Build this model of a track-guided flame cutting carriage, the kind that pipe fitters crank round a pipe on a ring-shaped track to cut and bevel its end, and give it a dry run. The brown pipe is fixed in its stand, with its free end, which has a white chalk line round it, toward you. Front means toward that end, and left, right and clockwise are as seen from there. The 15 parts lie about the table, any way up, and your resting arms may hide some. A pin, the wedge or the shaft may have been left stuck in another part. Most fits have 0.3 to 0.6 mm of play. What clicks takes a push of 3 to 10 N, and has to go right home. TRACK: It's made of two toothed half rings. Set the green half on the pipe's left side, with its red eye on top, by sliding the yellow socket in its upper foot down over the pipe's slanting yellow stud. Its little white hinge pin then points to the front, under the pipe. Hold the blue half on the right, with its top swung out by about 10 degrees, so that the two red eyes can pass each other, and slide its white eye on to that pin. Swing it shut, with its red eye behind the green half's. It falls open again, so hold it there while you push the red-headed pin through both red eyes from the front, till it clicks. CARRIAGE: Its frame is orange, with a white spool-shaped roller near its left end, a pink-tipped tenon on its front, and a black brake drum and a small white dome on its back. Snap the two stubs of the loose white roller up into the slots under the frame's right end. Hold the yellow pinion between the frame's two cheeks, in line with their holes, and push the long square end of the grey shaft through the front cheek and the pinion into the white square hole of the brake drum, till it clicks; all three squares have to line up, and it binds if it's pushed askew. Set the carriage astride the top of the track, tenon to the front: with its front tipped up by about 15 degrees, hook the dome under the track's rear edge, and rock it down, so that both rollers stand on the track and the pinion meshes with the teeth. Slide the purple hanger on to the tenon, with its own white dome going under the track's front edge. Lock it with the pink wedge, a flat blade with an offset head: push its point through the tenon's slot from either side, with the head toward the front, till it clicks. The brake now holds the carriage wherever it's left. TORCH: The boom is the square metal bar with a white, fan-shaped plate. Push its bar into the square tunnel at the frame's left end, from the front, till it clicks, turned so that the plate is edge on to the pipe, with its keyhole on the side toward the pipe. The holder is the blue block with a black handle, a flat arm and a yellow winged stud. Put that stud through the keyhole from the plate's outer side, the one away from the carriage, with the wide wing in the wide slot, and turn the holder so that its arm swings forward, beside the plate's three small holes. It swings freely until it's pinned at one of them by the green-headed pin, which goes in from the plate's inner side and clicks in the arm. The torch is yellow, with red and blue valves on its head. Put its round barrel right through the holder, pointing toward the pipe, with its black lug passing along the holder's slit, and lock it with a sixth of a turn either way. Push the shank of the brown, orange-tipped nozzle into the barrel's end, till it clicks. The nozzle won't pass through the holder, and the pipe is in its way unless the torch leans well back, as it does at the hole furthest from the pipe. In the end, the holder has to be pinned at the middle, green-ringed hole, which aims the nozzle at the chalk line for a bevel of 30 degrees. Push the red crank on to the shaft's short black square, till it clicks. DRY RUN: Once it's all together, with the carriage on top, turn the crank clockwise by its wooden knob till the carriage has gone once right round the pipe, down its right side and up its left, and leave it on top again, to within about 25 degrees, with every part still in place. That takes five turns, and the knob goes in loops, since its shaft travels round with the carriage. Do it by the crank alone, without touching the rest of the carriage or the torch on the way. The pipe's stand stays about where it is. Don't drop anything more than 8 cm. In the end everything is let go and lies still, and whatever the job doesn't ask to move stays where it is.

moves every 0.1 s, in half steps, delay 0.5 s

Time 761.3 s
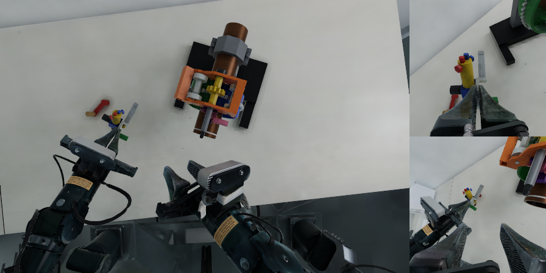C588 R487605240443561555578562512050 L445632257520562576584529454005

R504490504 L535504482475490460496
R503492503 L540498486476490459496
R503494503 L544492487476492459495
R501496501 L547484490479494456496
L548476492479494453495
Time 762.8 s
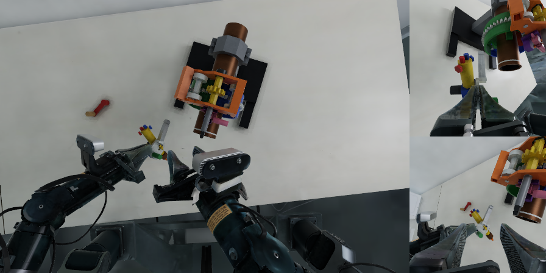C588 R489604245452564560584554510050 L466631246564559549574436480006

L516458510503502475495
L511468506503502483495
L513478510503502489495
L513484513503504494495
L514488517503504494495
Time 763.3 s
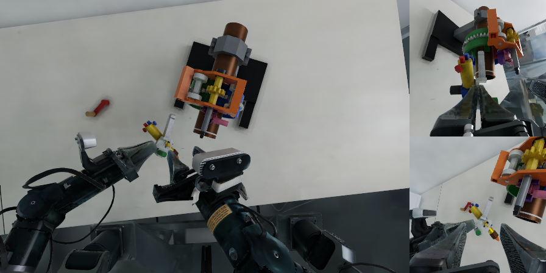C588 R489604245452564560584554510050 L471622247574544550558420484006

L517490517504504496495
L518492516504504496495
L516490513
L510490510
L507488507
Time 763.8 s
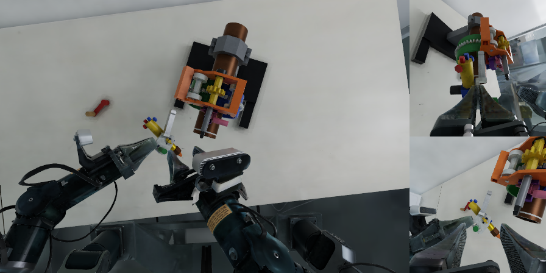C588 R489604246452564560584554510050 L472619249577539551552416486006

L506488506
L507490504
L507490504
L506492503
L504494501
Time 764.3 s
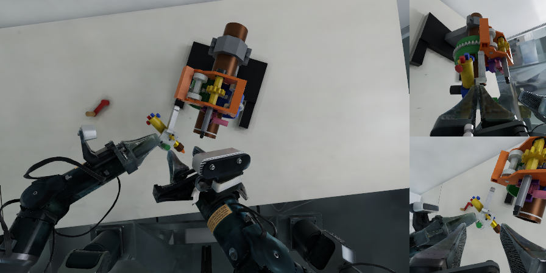C588 R489604246452564560584554510050 L474619251577538550551416485006

L504496499
L503496497
L503498497
hold
hold
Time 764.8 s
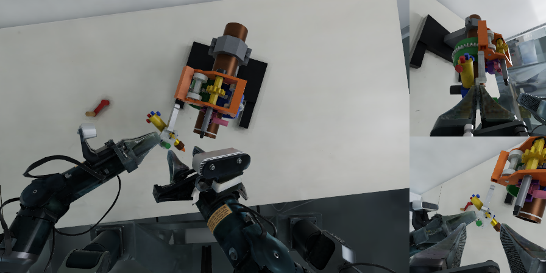C588 R489604246452564560584554510050 L474618252578537551551416484006

hold
hold
L501498504
L503496508
L503496511
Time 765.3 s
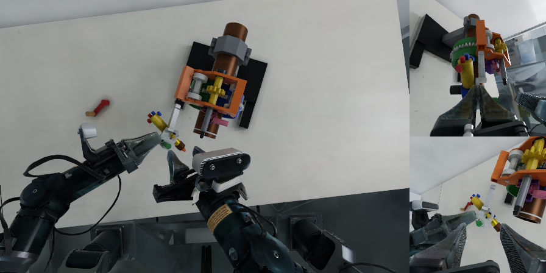C588 R489604246452564560584554510050 L475618252578537550550415483006

L503496511497500500496
L501500507
L500502503
L500506500
L499506499
L499506499
L499504499
hold
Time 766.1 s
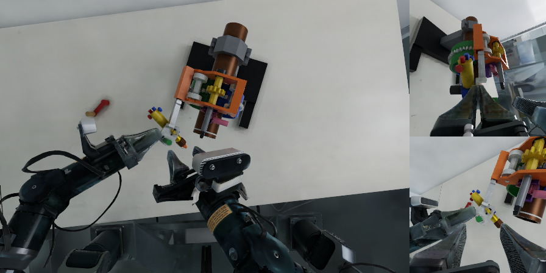C588 R489604246452564560584554510050 L475616254579536550550415483006

hold
hold
hold
hold
L499502501500498503495
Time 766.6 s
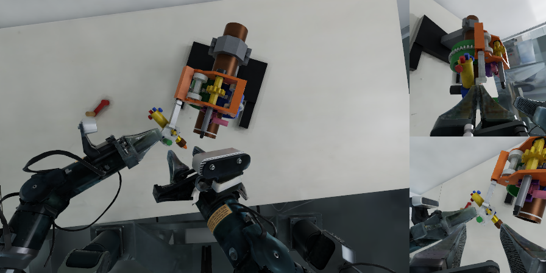C588 R489604246452564560584554510050 L475617254579537550550415484006

L499502504
L500502506
L501500507
L503500508
L501502510
L501502510
L500502508
L501502507
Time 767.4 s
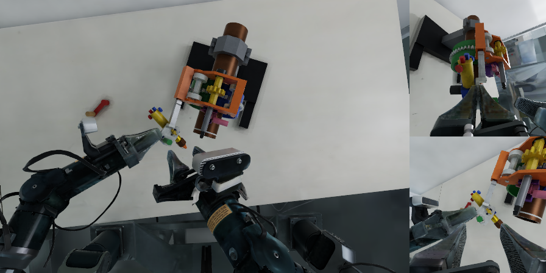C588 R489604246452564560584554510050 L475617254578537550551415484006

L500500506
L501500504
hold
hold
hold
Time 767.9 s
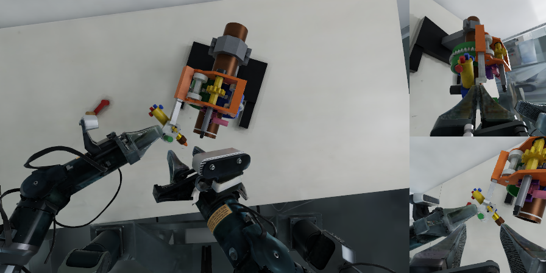C588 R489604246452564560584554510050 L476617256578537550551415484006

hold
L501502507
L504500513
L504500516
L504500518
L504500518
L504500518
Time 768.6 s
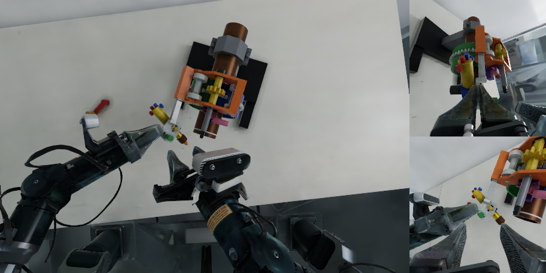C588 R489604246452564560584554510050 L476617256578538550551416484006

L506500517
L506500517
L506500520
L506500520
L504500518
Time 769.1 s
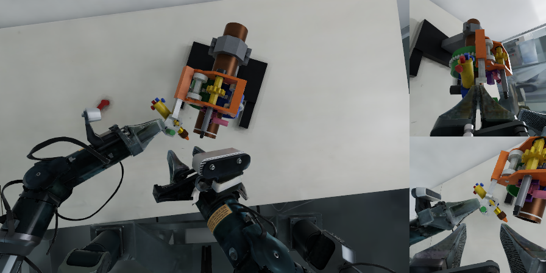C588 R489604246452564560584554510050 L477617260578538550551416484006

L504500518
L504500518
L504500518
L504500518
L504500518
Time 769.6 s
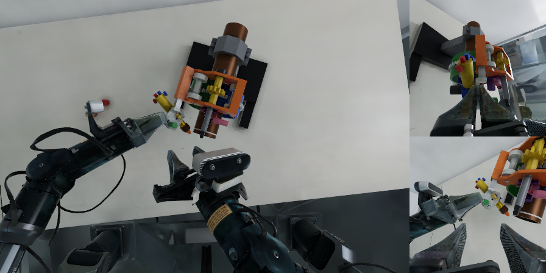C588 R489604246452564560584554510050 L478617263578538550551416484006

L504500518
L503502517
L501502516
L501502516
L501502518
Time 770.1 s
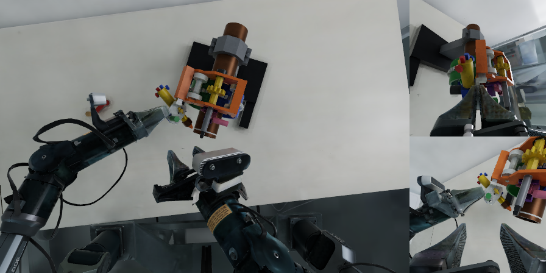C588 R489604246452564560584554510050 L479617267578538549551416484006

L501504521
L501504524
L503504525
L503506525501494499495
L504508524506494497496
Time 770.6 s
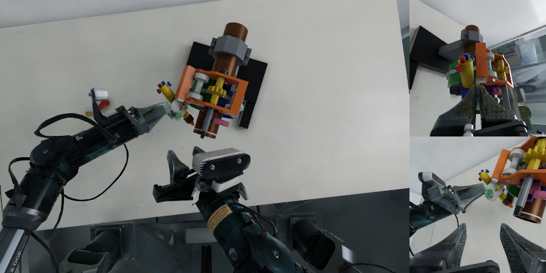C588 R489604246452564560584554510050 L480617268579538549551416483006

L501508524504496501496
L500508525503498506496
L500506525499496507496
L497506525497496506496
L499506524494492500496
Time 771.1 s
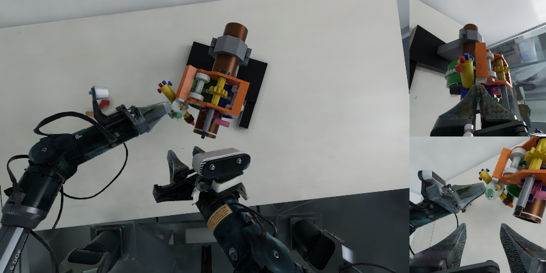C588 R489604246452564560584554510050 L481616268580537547550416481005

L499504524493488496496
L500506523494486492496
L503506523494484489496
L503508523497486489496
L503508523500486492496
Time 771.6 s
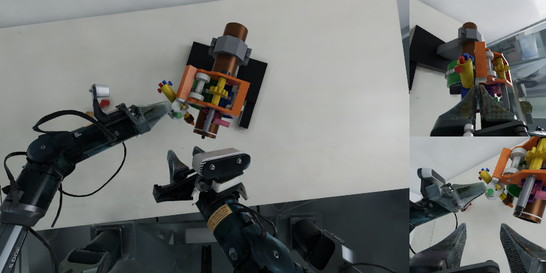C588 R489604246452564560584554510050 L481616268580539545552417480005

L501508524500490497496
L501508524500492503496
L499506518500492503496
L496508513500492503496
L496508510499492501496
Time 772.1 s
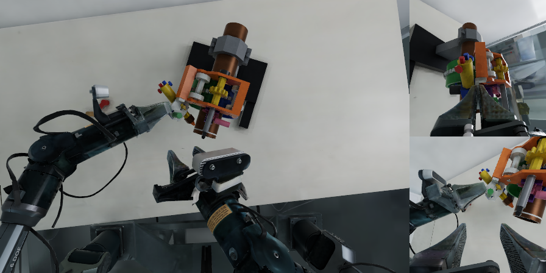C588 R489604246452564560584554510050 L481616268581537546549415481005

L494508506499492501496
L493508501499492501496
L493508499499492501496
L492508500499492501496
L492508503499494501496
L494506503
L494506503
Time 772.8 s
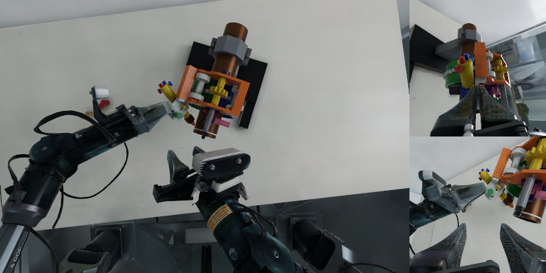C588 R489604246452564560584554510050 L481616268581536547549415481005

L494506503
L494506503
L494506503
L494506503
L496504501
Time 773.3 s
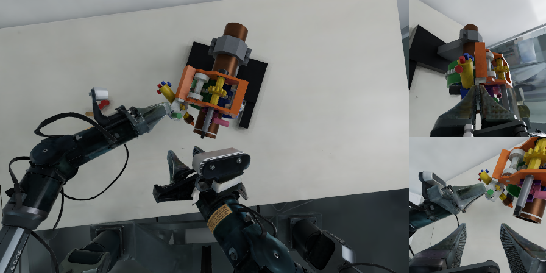C588 R489604246452564560584554510050 L480617268580537548550415482005

hold
hold
hold
hold
hold
hold
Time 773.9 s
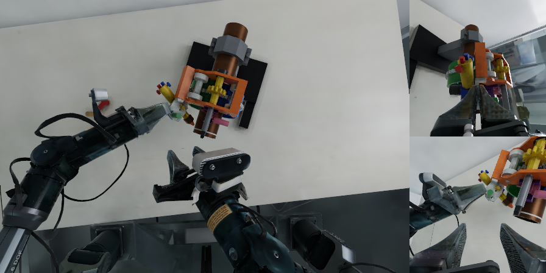C588 R489604246452564560584554510050 L480617268579537549550415483005

hold
L500500500500500500518
L500500500500500500518
L501498499500500500512
L506496494
L506498494
L506498494
L506498494
L494494489
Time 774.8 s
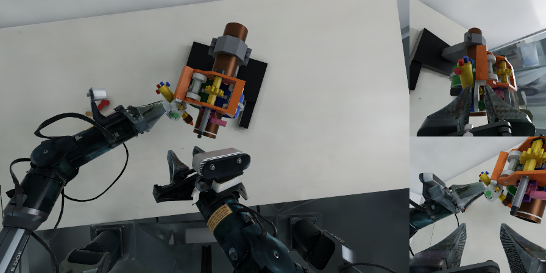C588 R489604246452564560584554510050 L479618269577538551552416484021

L484490484
L484492487
L480496489
L480498489
L479498487
L483500491
L484500493
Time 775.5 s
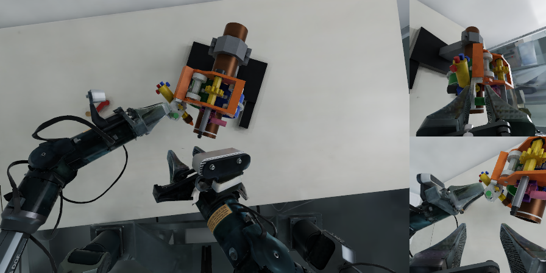C588 R489604246452564560584554510050 L479616268578537550550415483022

L483500491
L482500490
L482500490
L487502493
L492504494
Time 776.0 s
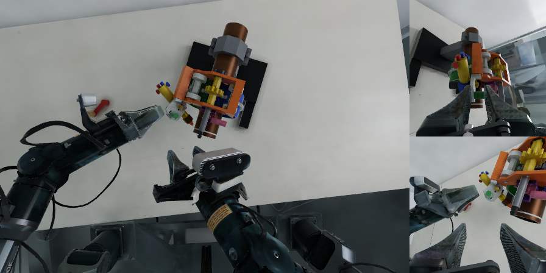C588 R489604246452564560584554510050 L476614266578536550550415483022

L494504497
L494504497
L494504497
L493504499
L496504499
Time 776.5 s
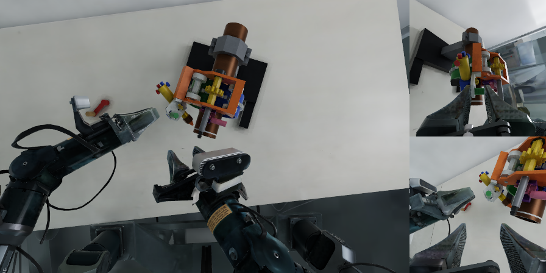C588 R489604246452564560584554510050 L474613265579536550550415483022

hold
hold
hold
hold
L492510500503510514523
L483520503507520527523
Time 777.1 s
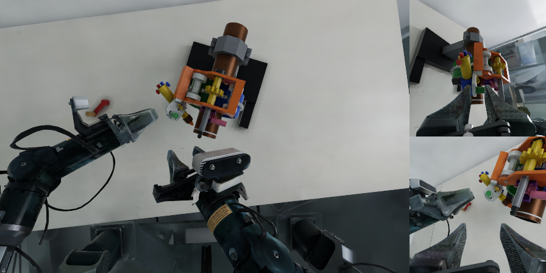C588 R489604246452564560584554510050 L473614264578537550551415484022

L473530507508526537511
L466540511507528541500
L458550514504526544500
L452554517501526544500
L443558520500524545500
L438562523500524545500
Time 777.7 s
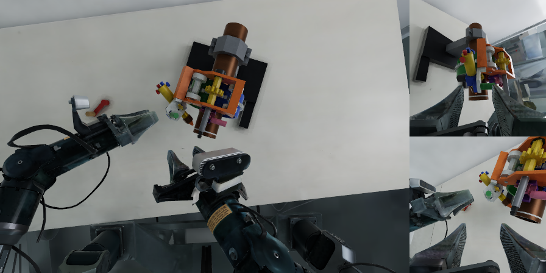C588 R489604246452564560584554510050 L471616264578543545557420479044

L435562525501522544500
L433562527501520544500
L452544523501516533500
L450544524503516531500
L443548525501518533500
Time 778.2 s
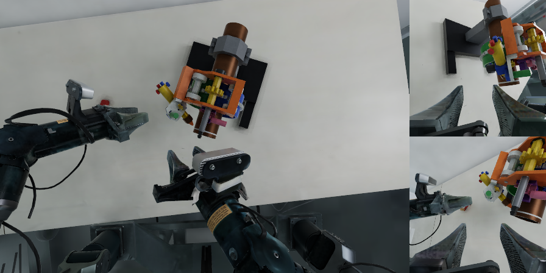C588 R489604246452564560584554510050 L461626266569565532572441464044

L450542524503516528500
L445544527501516530500
L441548528501518533500
L446542528503518528500
L443546528501520530500
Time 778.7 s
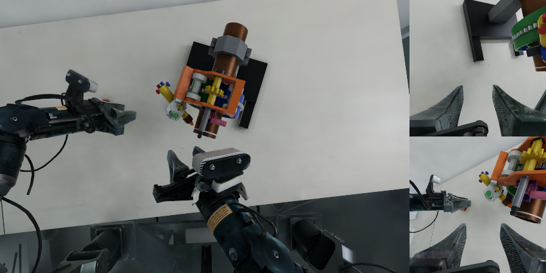C588 R489604246452564560584554510050 L449637269554581523580460455044

L438548531500520531500
L443544528500518528500
L441548528500520528500
L442548530500522528500
L443546531500520528500
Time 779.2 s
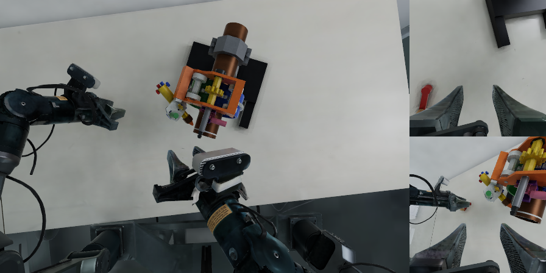C588 R489604246452564560584554510050 L438646273538591517581476446044

L460530523501514518500
L467524521501512516500
L470522521501512513500
L472522523501512513500
L475522520501512510500
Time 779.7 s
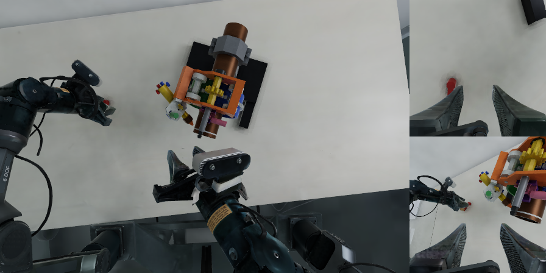C588 R489604246452564560584554510050 L426656277521597510576490436044

L479518518501510510500
L480514517503508508500
L483514517503508508500
L483514517503508506500
L484514518503506506500
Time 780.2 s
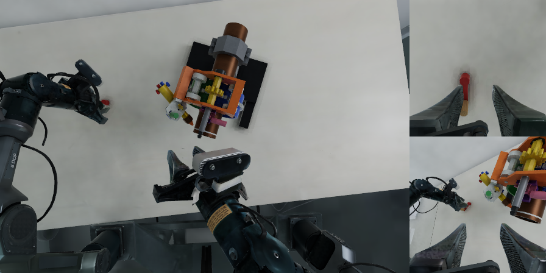C588 R489604246452564560584554510050 L419661279512599507571496430044

L486510517503506506500
L490506516504504504500
L494502514504504504500
L497502514
L499502513
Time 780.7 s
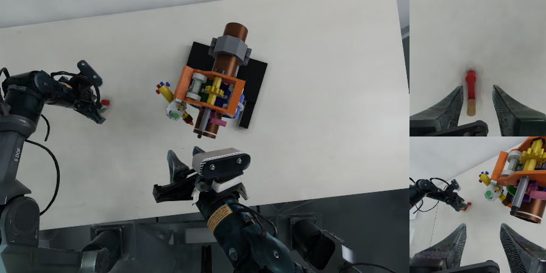C588 R489604246452564560584554510050 L416664280508600505568498427044

L500502514
L500502511
L500500508
L500500506
hold
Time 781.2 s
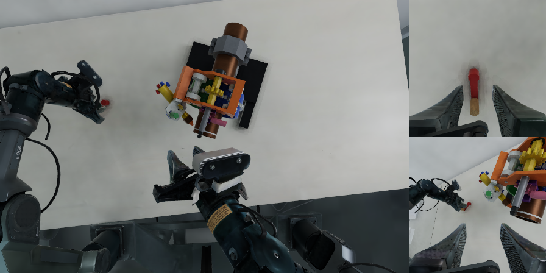C588 R489604246452564560584554510050 L414665280506600504567499426044

hold
hold
hold
L504506504
L507514507503500500500
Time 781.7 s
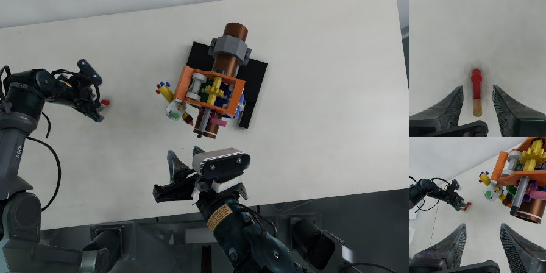C588 R489604246452564560584554510050 L414665281506600505567500426044

L510520510
L511522508504500501500
L511526503
L508528497
L507524493
L506522492
L506522492
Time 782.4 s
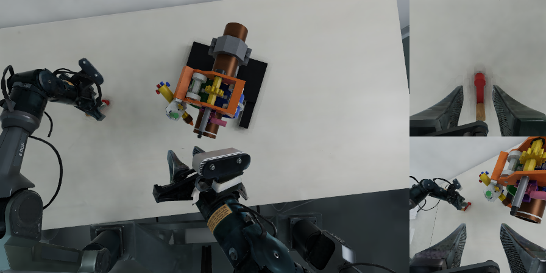C588 R489604246452564560584554510050 L414667283505600508566502425044

L506524492
L506520492
L506516492
L506514492
L506514492
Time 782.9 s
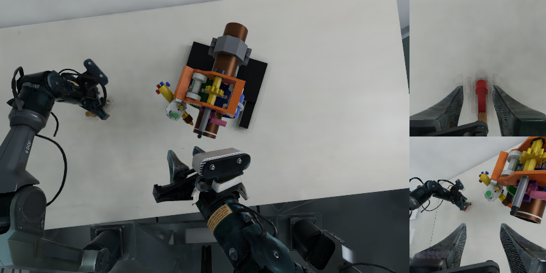C588 R489604246452564560584554510050 L415670284505599509566504425044

L506514492
L506512489
L506510489
L504508490
L504506490
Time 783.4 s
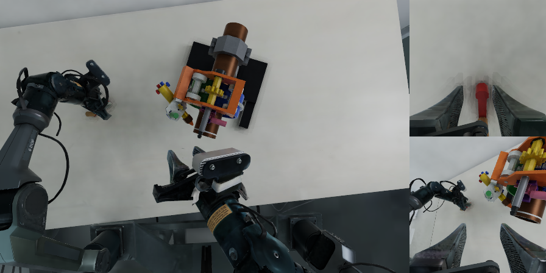C588 R489604246452564560584554510050 L415673284505599509566504425044

L504506490496500499460
L506506492497500500460
L503504494497500500471
L503502494499498499482
L504502496499498499482
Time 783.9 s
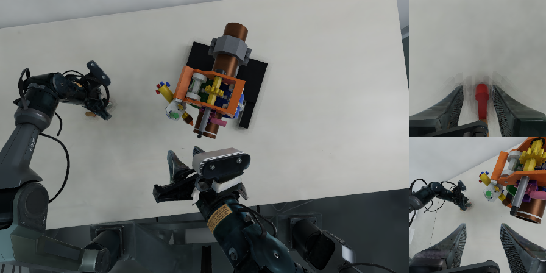C588 R489604246452564560584554510050 L415674284505599509566504425044

L504502496499500499482
L501502496
L503502497
L503502497
hold
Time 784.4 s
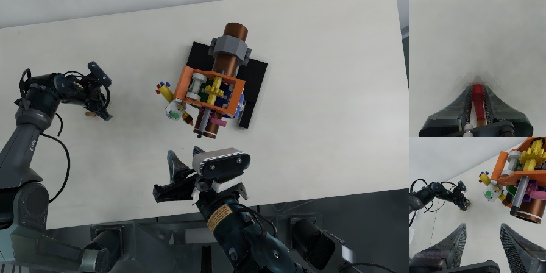C588 R489604246452564560584554510050 L415674284505600509566504425019

hold
R533498501492508503500 L501488499
R562496503483516506500 L501476499
R568498500482518507500 L501472499
R574508497477522506500 L500458500
R579518497476526507500 L497444506
R562520497480520506500 L496448510
R561524499479522507500 L513434516511498497490
R564528499477526508500 L530420518517496494490
R555524499482522507500 L531426520517496494490
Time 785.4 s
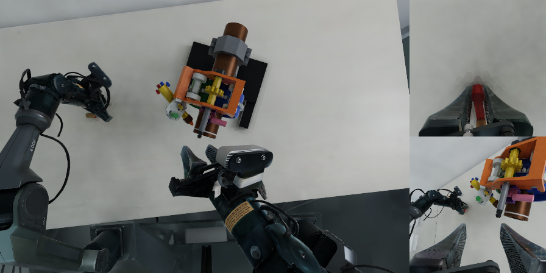C588 R497602247454566560582557499050 L416673282505600507566501425019

R552526496482522507500 L548438514521494490490
R550528496482522507500 L562450509524492484490
R552530496482524507500 L575450510528490480490
R557534494480526508500 L581448516533486479490
R558538496480528508500 L581446513535484479490
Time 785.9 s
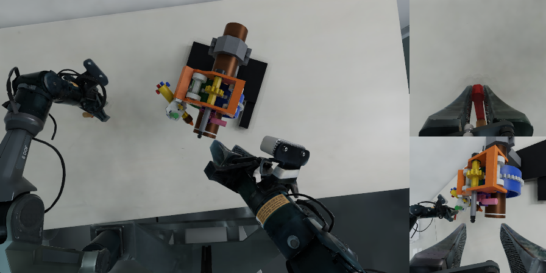C588 R510605248460571558578560480050 L418666282507599508566502425019

R551534494480526508500 L568450511534484480490
R552538493480528508500 L566448507534482477490
R558544493479530510500 L566446501535478476490
R545538492483524508500 L552452504530480482490
R548544492480526508500 L548448497531476480490
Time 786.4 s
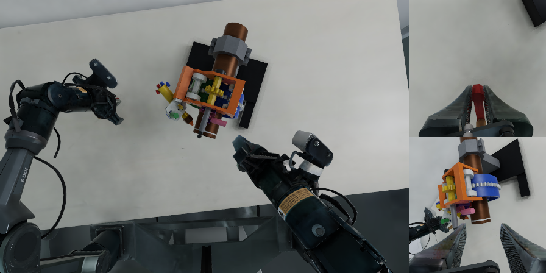C588 R522609248467575557569560460050 L433657281517596522570504429019

R555550490479530510500 L548444492534472477490
R564560493476536510500 L544442482537466475490
R565566492475538511500 L537442477537464475490
R541546493483526508500 L518452490528474483490
R518526493490514507500 L511452489528472483490
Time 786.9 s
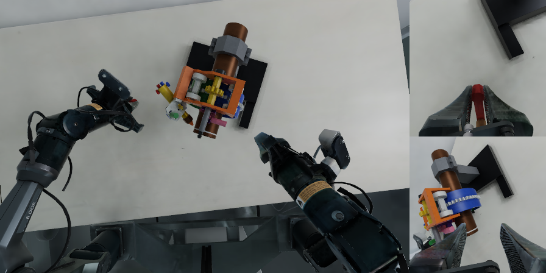C588 R533616248473580554556558441050 L448652278526587541578506438019

R501510496497504506500 L509448480531468480490
R497506497 L509444469535464479490
R497506497 L506440463538464479490
R497506497 L517428466542468475490
R500504497 L528418469544472473490
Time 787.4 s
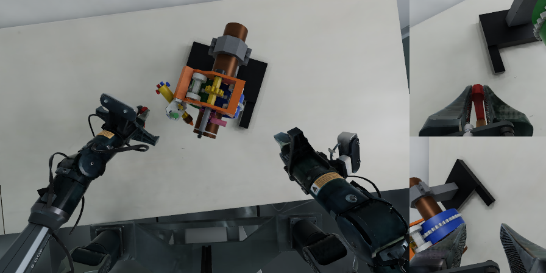C588 R544626247480586547539551423050 L457646271528574561589504455019

L523430486534480480490
L530430490530486479490
L541426487528492477490
L554420483530494476490
L537434492524496482490
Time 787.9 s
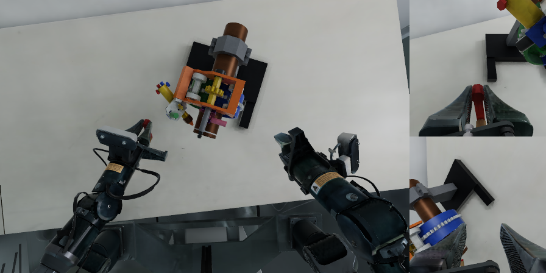C588 R544627247479586547536551422050 L461639261522557579597499474019

L538436490521496479490
L550430485523500477490
L561422479524502473490
L547430487520500477490
L547430485520500475490
